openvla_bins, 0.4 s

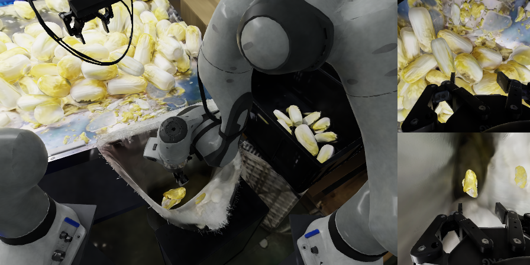R -87 144 923, -7 44 89, 54 77 -34, 62. L -318 -296 791, -7 48 88, -75 55 -37, 76. Camera 710, 2 -62 -79

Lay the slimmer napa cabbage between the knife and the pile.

131 111 95 128 128 128 180 143 123 157 118 117 104 223
